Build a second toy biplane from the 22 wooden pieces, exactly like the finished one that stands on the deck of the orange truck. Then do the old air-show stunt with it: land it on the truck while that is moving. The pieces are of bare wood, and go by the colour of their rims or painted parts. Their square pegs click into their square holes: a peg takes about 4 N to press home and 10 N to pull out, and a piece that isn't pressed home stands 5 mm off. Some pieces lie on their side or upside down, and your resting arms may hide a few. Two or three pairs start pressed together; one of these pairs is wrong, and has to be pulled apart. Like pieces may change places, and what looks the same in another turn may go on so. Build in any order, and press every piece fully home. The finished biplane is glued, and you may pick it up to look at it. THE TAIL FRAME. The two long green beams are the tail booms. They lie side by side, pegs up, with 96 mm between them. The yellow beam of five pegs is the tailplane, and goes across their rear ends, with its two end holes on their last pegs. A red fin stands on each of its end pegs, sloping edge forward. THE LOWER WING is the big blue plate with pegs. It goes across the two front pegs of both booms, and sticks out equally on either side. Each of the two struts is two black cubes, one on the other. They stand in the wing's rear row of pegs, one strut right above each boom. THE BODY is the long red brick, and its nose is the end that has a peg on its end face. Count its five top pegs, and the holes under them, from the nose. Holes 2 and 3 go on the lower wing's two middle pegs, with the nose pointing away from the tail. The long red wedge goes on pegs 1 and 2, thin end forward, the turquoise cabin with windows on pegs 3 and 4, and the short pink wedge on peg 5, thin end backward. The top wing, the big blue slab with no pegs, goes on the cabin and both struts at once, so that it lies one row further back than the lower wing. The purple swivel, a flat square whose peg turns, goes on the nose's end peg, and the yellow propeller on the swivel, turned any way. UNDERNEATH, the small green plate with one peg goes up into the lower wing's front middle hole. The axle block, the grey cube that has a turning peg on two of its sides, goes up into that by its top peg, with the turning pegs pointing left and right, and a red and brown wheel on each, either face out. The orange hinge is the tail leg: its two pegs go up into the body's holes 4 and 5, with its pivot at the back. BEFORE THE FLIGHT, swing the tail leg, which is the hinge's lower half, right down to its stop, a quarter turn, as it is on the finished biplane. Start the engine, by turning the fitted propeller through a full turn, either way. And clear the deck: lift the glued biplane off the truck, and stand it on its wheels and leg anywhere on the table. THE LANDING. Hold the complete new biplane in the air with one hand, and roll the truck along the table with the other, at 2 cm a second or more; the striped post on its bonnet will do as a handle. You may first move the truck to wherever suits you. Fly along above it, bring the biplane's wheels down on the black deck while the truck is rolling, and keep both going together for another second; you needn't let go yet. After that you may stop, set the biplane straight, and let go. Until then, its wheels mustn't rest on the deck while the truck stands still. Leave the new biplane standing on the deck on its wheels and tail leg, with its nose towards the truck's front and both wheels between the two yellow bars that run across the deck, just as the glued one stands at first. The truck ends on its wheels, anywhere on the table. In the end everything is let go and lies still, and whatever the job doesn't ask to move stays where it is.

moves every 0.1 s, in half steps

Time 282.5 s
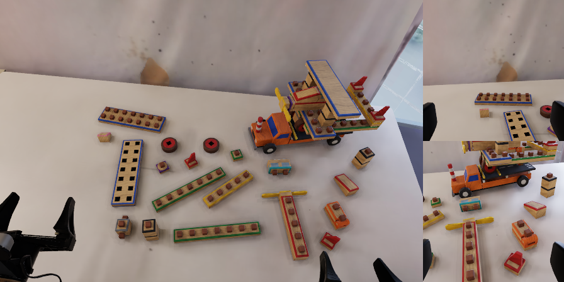C553 R563638289504529596599513492100 L418620312505501600600508495100

R498496500494498499460
R496492503488498500460
R495488507478496499467
R491482509471494498487
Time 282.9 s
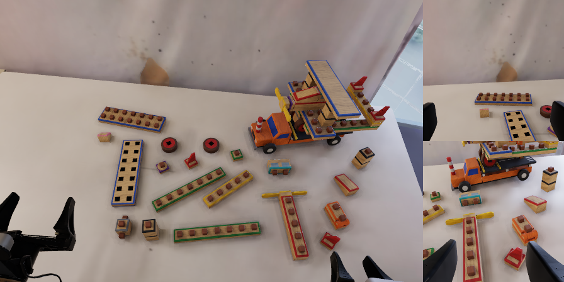C553 R563637289503536593599513492055 L418620312505501600600508495100

R490482515463494497500
R489484522459492496500
R488488530457492496500
R488492534457492496500
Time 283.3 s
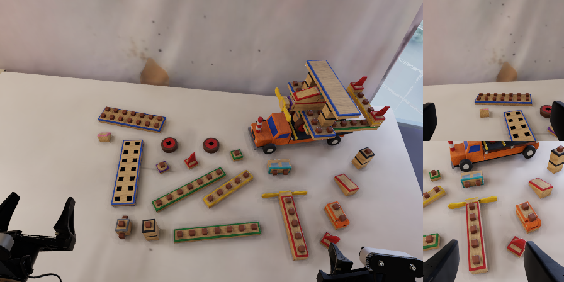C553 R561635293501556583599510492054 L418620312505501600600508495100

R487498538457490494500
R484502543455488496500
R482508547455488496500
R480514549455488496500
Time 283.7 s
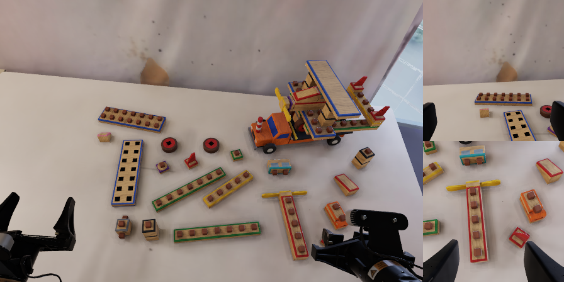C553 R560635300499575566600507495054 L418620312505501600600508495100

R481522551455490496500
R479528551455490496500
R479536551455488496500
R479542553457488496500
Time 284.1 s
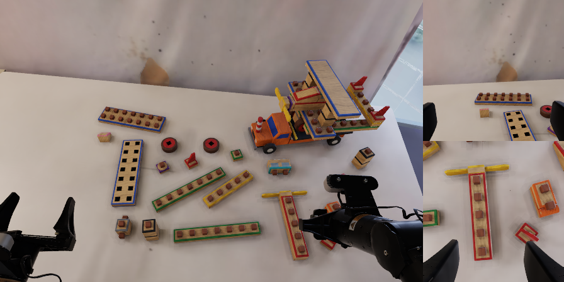C553 R557639308497588548600505497054 L418620312505501600600508495100

R479552551455488494500
R477558550455488496500
R476566546457488496500
R477570539459488496500
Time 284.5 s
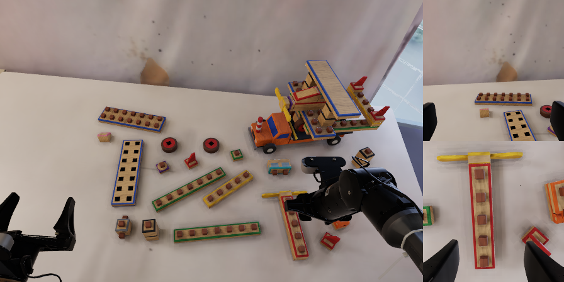C553 R554649316498597524600502502054 L418620312505501600600508495100

R481554527469490496500
R484548518475492497500
R486542514480494499500
R486540514480494499500
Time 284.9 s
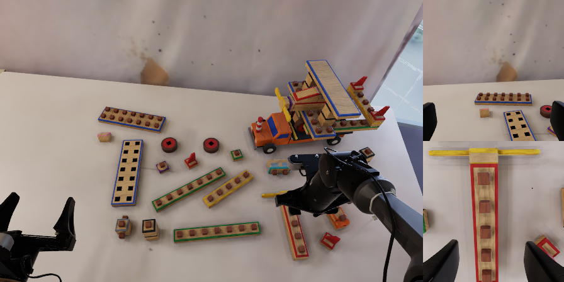C553 R552658321499600508600501505054 L418620312505501600600508495100

R487534510482494498500
R491530505488494500500
R492526501492496499500
R494522501494496501500
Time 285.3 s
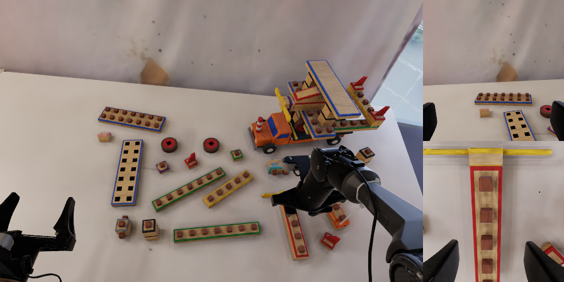C553 R551663322499600502600501506054 L418620312505501600600508495100

R492520501
R492520503
R493520505
R492518503498496500500
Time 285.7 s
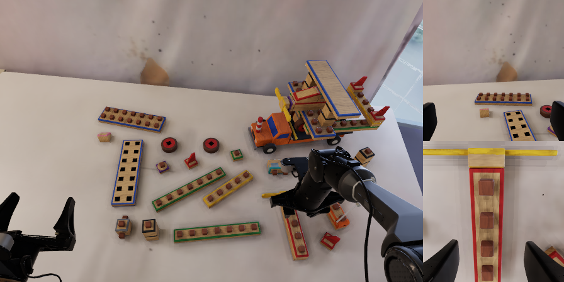C553 R551665323499600501600501506054 L418620312505501600600508495100

R494514501
R494510499
R496506499
R496506499
R496504499
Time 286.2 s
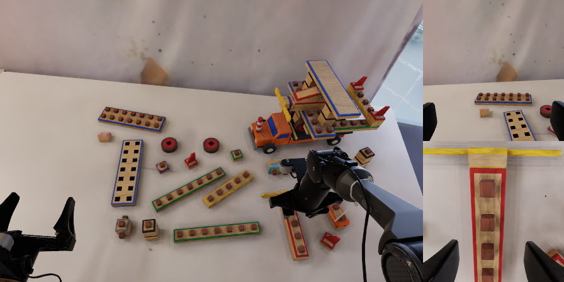C553 R551666323499600500600501507054 L418620312505501600600508495100

R496504499
R496502501
hold
hold
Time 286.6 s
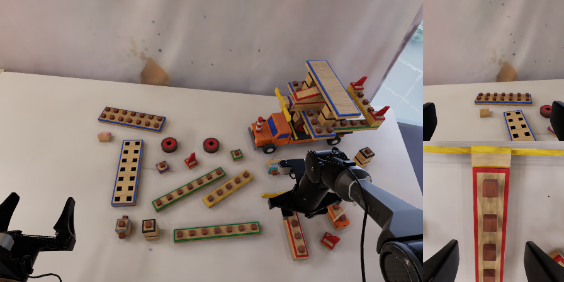C553 R550667322499600499600501508054 L418620312505501600600508495100

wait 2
R498516502
R497532505502500500500
R496528503
R500532498
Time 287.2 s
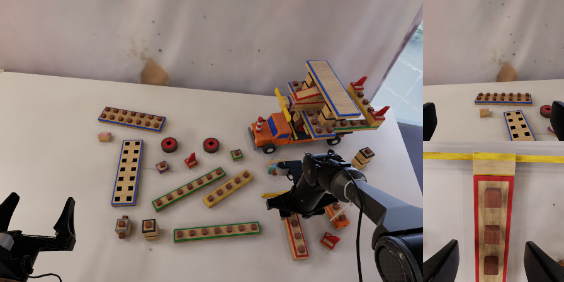C553 R550671324499600501600501509054 L418620312505501600600508495100

R501530496
R501532496
R501526494
R501522494
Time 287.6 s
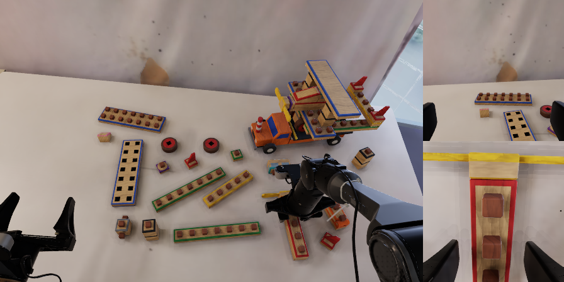C553 R550675324499600501600501509054 L418620312505501600600508495100

R499522494
R499522494
R501522494
R501520494
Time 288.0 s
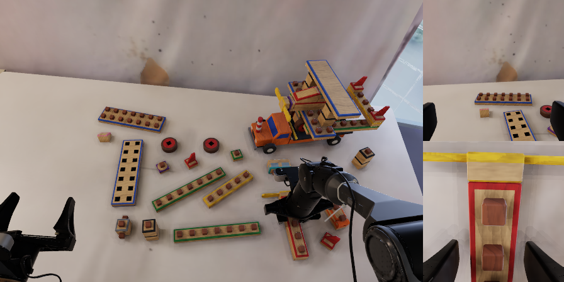C553 R550678324499600501600501509054 L418620312505501600600508495100

R501514494
R501508494
R501504494
R501504494
R501504494
R501504494
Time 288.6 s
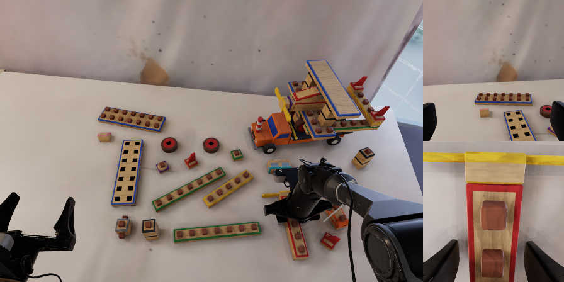C553 R550679324499600501600501508054 L418620312505501600600508495100

R501504494
R501502496
hold
hold
hold
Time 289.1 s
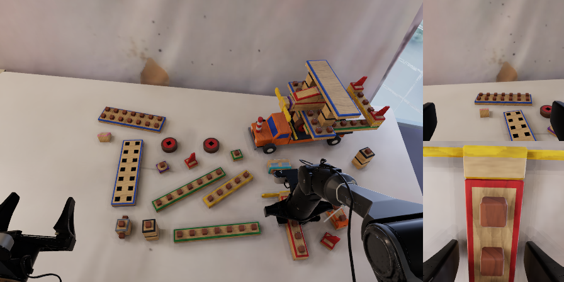C553 R550679323499600500600501508054 L418620312505501600600508495100

R500500500500500500460 L501502508492500501460
R500500500500500500460 L500504516486500500460
R500500500500500500460 L509500533478502501462
R500500500500500500469 L518494546474506502481
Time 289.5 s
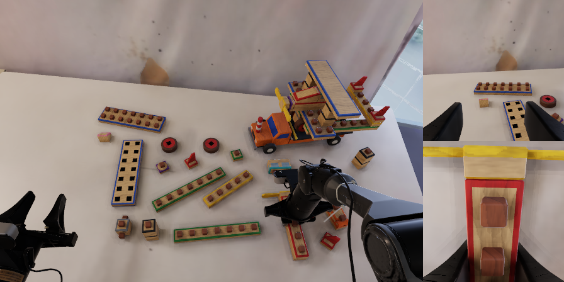C553 R550679323499600500600501508031 L419622315505512599599508494051

R502484500500500500469 L541482551484518502493
R502468500500500500469 L564472552494528501500
R502458500 L571468547502530500500
R498436518508500501490 L578468538506534497500
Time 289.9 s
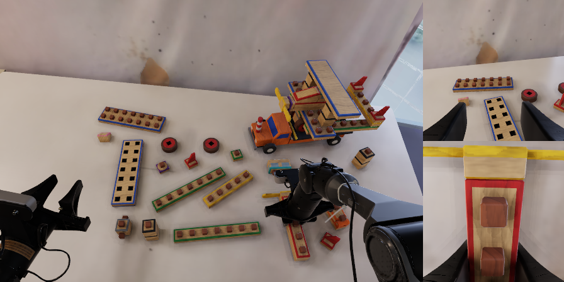C553 R550677322499600499600501509031 L427621322518519596598508480047

R497418537516500502490 L585472531507536495500
R496422541518500502490 L576476522505532495500
R494420547523500503490 L571478515505532493500
R493418549525500503490 L570482509503532494500
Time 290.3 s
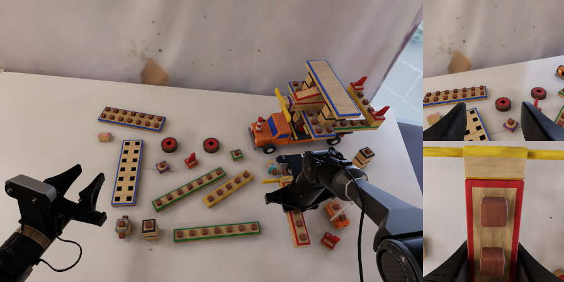C553 R549668327498600507600501509031 L437619325532518593594507466047

R491412556529498502490 L575486504503534492500
R494432543522500501490 L557486502501526494500
R490440544526492500490 L564490495499528492500
R484442549532484500490 L578494491497534490500
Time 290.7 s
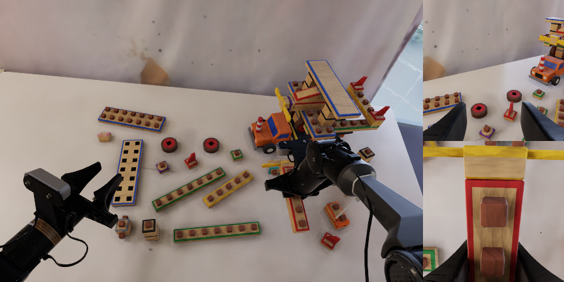C553 R547658334496598519599502510031 L448619325548518586587504450047

R484446547530484500490 L570494492499530492500
R478450547534478497490 L573494486497532490500
R476454546536474495490 L578498481494536489500
R479460537530476496490 L566498483495530491500
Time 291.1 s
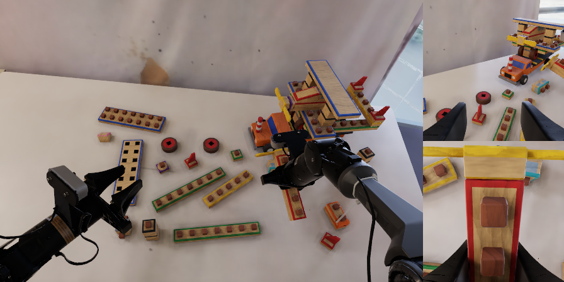C553 R544654340494594533598499521031 L460620323563518576577499436047

R478466533531474494490 L571500476495534491500
R476468534531470492490 L577502471492536489500
R480472529527476494490 L563500475493530491500
R476470530531472492490 L561502473493530491500
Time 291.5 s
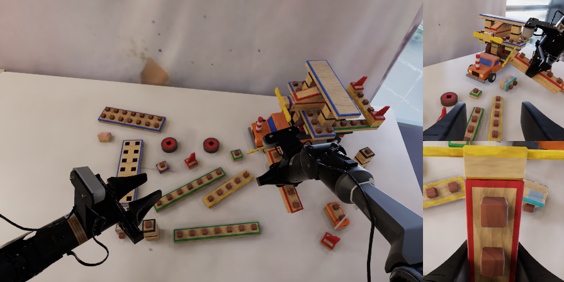C553 R540652344491590543594493534031 L470622319575519563565493424047

R472468528535470491490 L563504471491530491500
R464466529539466489490 L566504481491526491500
R462464529541464486490 L564504495495518493500
R459462528541462486490 L543498504497510496500
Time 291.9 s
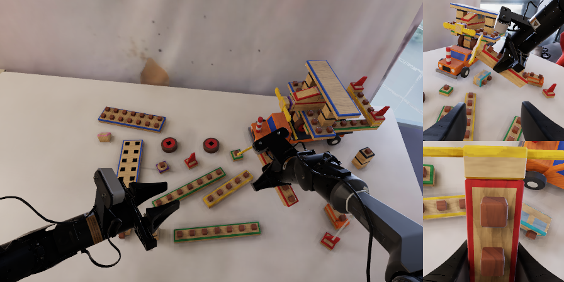C553 R535651347487583554586482548031 L479626316583522551554487417047

R461462524540462484490 L521492507
R460462520542462484490 L509488505
R458462518543464486490 L506490503
R457460514543464486490 L506492503
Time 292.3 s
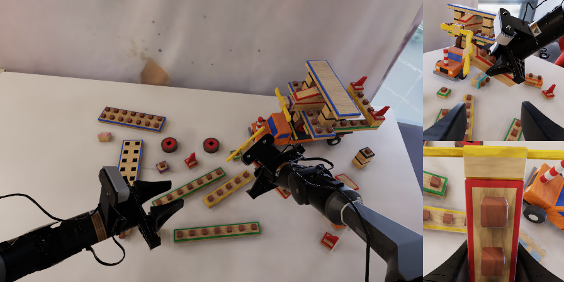C553 R530650348482575564574468559031 L480625316584521551554487417047

R457458512543466486490 L505492503
R457456508543468486490 L504494501
R456454504543468486490 L502496502
R456452500544468486490
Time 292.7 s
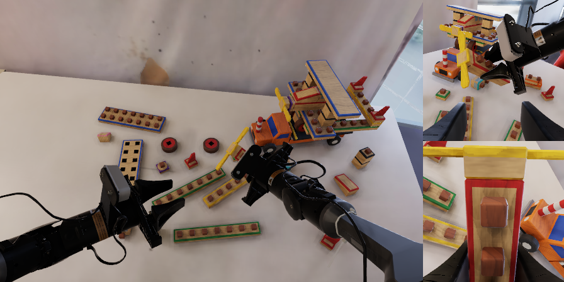C553 R523648348475563573557449564031 L481625317584521550553487416047

R455452498544468486490
R457450494546468486490
R456446490546468484490
R456444486548470483490
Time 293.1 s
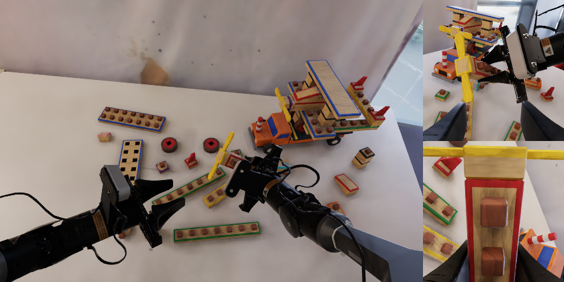C553 R517645346467551579541432561031 L481625317584520550553486416047

R457444482548470483490
R459442479548472485490
R461440477549474487490
R462438473549474489490
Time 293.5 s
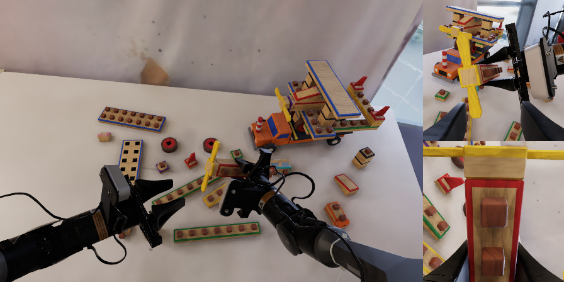C553 R512642343459539583527419552031 L481624317584520550553486416047

R466440470549476489490
R473446477539482493490
R475450479533486493490
R479452481530488496490
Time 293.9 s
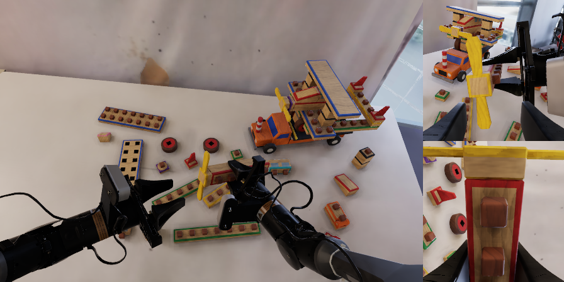C553 R507637338452526584515408537031 L481624317584520550553486416047

R481456482526488498490
R486458486524490499490
R486458486522492499490
R486460484522492499490
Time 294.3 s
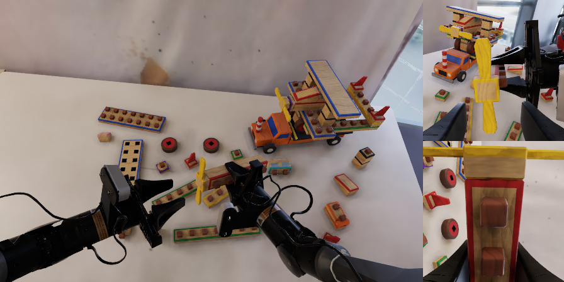C553 R506635336449521584511405530031 L481624317584520550553486416047

R486460484522492499490
R488462487520492501490
R491464493516494502490
R492468497513496504490
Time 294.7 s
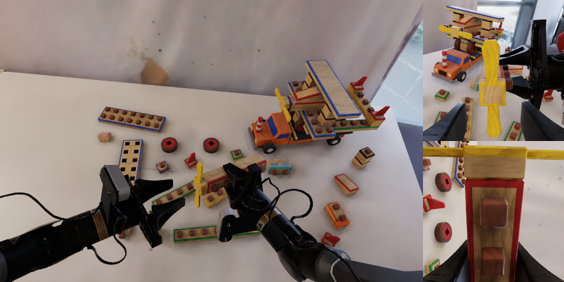C553 R505634334447517583508404525031 L481624317584520550553486416047

R494470499511496505490
R494472499509498505490
R494474499508498503490
R494474499508498503490
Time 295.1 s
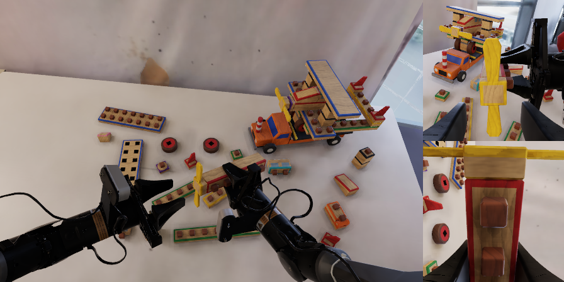C553 R505633334447516583508403524031 L481624317584520550553486416047

R496476499506498503490
R496482501505498503490
R496490501
R498494502
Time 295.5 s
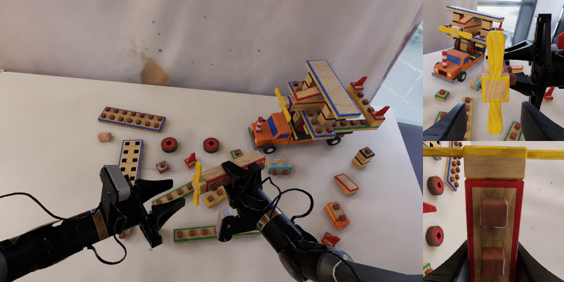C553 R504631334446513583509403521031 L481624317584520550553486416047

R498496502
R500496502
hold
hold
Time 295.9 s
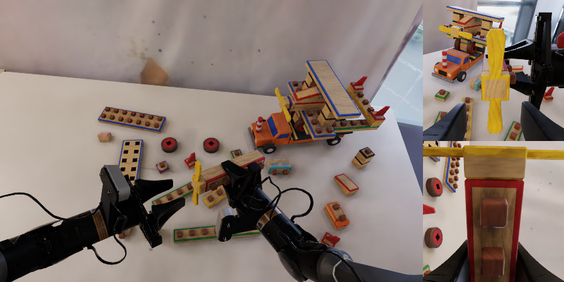C553 R504630334446513583510403521031 L481624317584520550553486416047

hold
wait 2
L515500508502498500500
L530498514502496502500
L526498513
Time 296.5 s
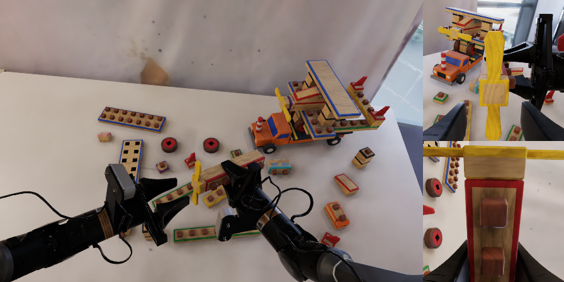C553 R504630334446513583510403521031 L484624318584519551554486417047

L524502515
L522506515
L524508515
L520506511502500502500
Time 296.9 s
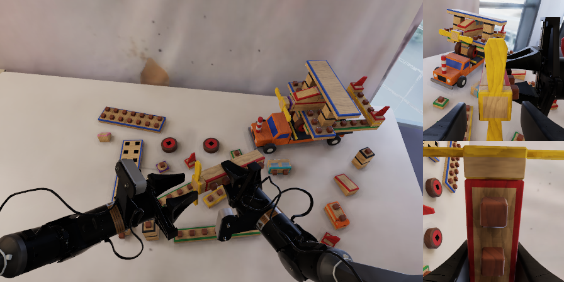C553 R504630334446513583510403521031 L488624321583520552555487417047

L517506510
L517504508
L519502505
L519500505
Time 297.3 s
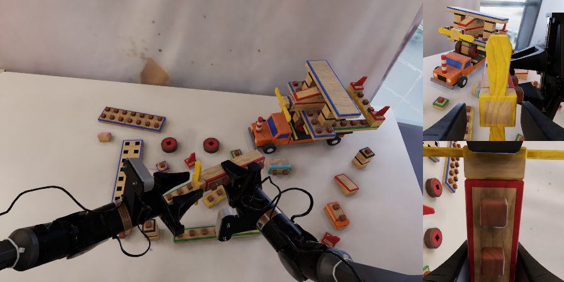C553 R504630334446513583510403521031 L490626322583520552555487418047

L517500506
L510498503
L508498499
L506496497
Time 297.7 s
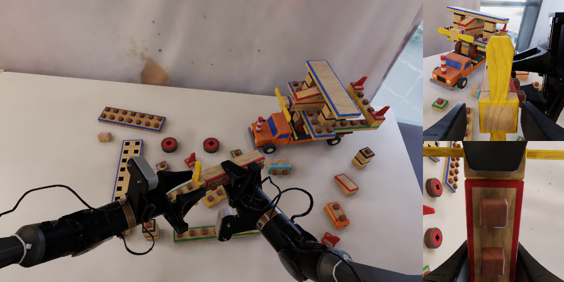C553 R504630334446513583510403521031 L491626323583520552555487418047

L504496497
L503496495
L503498495
L503498495
hold
